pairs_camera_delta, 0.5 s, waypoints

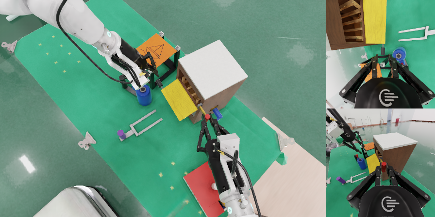R 137 30 677, -15 -75 64, 99 -15 6, 17. L -40 -114 795, 45 25 86, -79 56 25, 36. Camera 895, 0 -34 -94

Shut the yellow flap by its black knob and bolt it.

R: position x=+0 y=+0 z=+0 rotation rx=-0.1 ry=+0.0 rz=+0.1 grip=-17 | L: position x=+14 y=+10 z=+27 rotation rx=+0.0 ry=+0.1 rz=+0.1 grip=-1
